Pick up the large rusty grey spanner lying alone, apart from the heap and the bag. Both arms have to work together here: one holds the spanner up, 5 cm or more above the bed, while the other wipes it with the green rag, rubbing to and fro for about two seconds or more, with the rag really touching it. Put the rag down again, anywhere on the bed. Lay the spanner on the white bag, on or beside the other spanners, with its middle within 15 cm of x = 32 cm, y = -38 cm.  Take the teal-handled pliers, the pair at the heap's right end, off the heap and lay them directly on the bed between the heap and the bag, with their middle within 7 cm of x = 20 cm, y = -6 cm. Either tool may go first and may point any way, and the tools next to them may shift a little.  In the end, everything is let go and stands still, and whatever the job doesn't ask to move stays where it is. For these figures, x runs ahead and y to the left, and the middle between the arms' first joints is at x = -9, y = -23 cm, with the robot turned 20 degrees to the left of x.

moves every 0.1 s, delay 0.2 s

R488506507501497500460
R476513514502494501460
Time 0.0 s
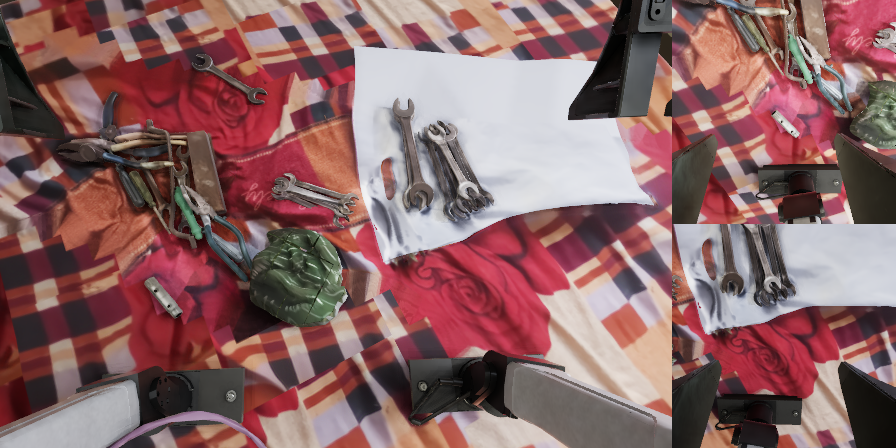C574 R565561298499586551600499504087 L427564295498589546600501503087

R467517517502492501460
R476510509501496501480
R476508509502496501488
R474511514504496501500
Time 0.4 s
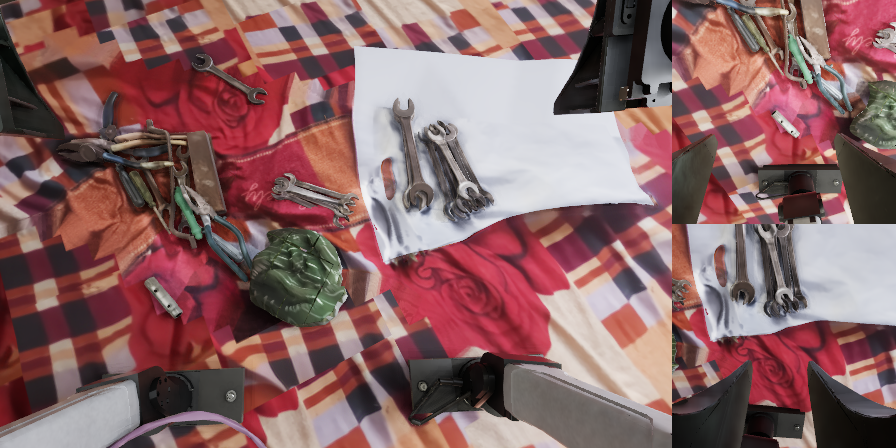C574 R558566303494586551599500511036 L427564295498589546600501503087

R467515516503493501500
R477510508502496501500
R477510510502496501500
R473513515502495501500
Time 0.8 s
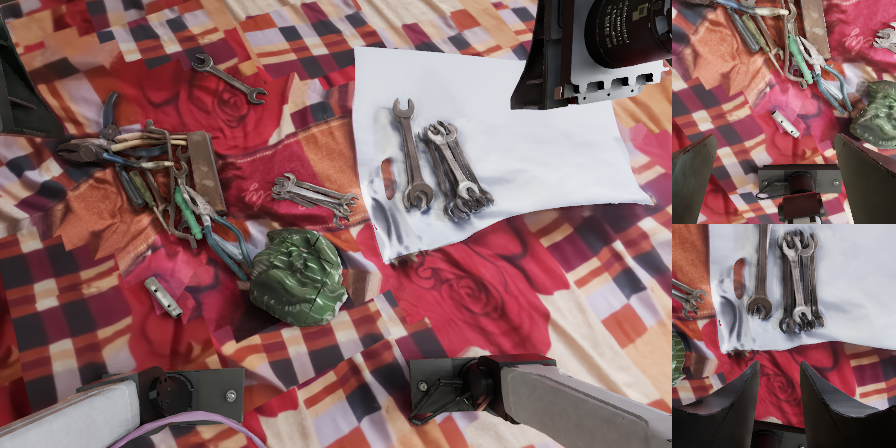C574 R549570308490584553598500519029 L427564295498589546600501503087

R466517517502493501500
R477515511500496501500
R477515511500496501500
R473515515502495501500
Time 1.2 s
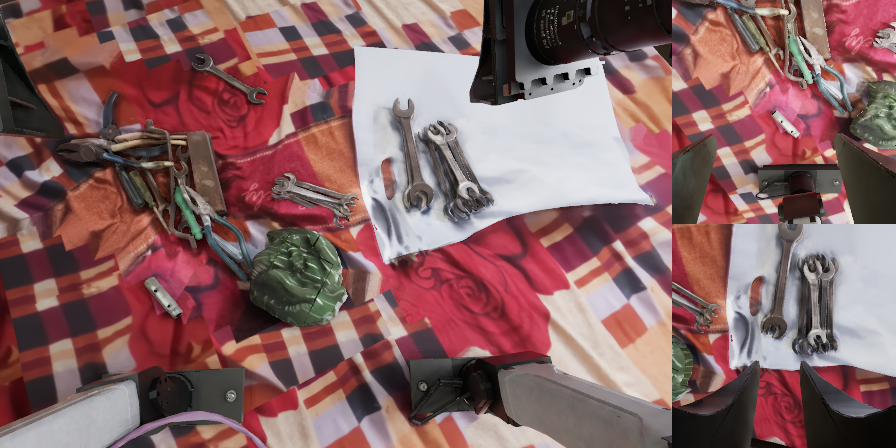C574 R540574313485583554597501526029 L427564295498589546600501503087

R465518518502493501500
R476516511500495500500
R476516511500495500500
R473515515502494501500
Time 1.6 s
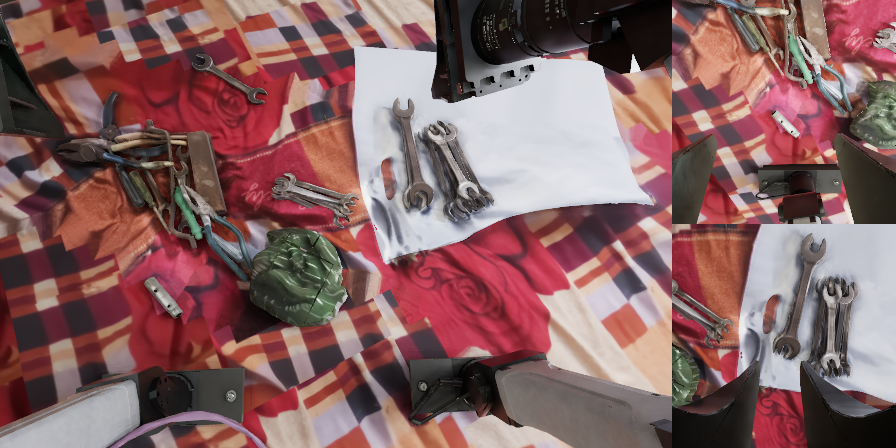C574 R531579318480581555594501533029 L427564295498589546600501503087

R465519518502493501500
R476517510499495501500
R475517510499494501500
R471515514502494501500
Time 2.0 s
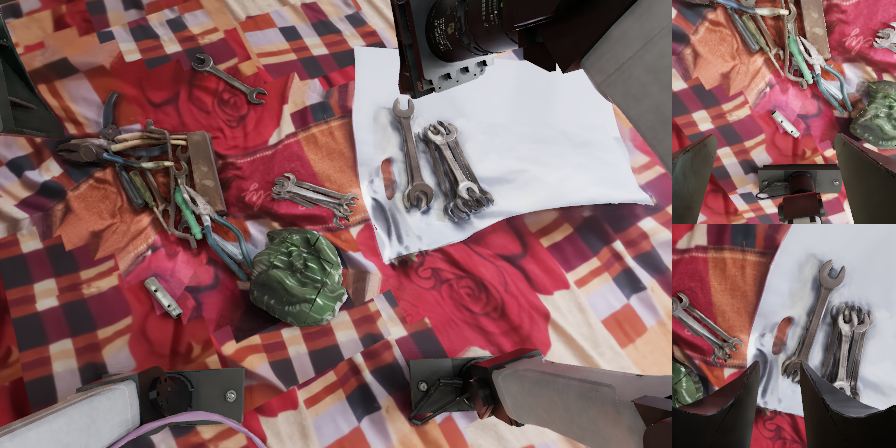C574 R523584323476580555592501539029 L427564295498589546600501503087

R463518517502491501500
R473515510500493501500
R474513512501493501500
R469510516503492502500
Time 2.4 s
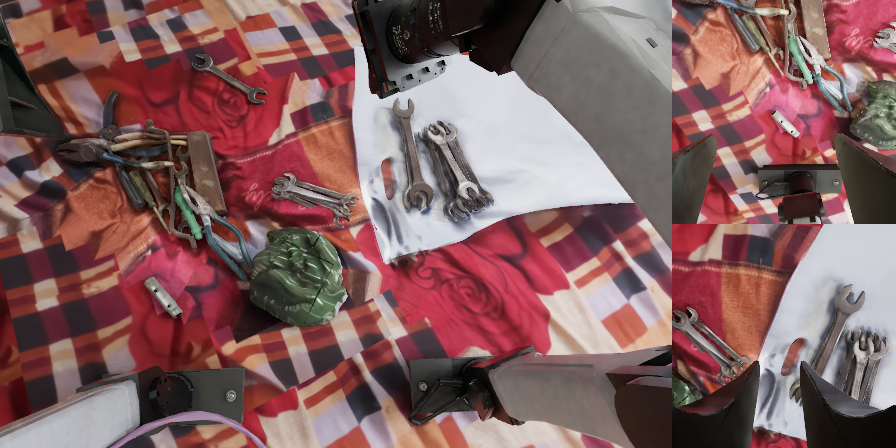C574 R515588328472579555590500544029 L427564295498589546600501503087

R460513518504489502500
R469507513503491502500
R469502515504491502500
R465498520506490503500
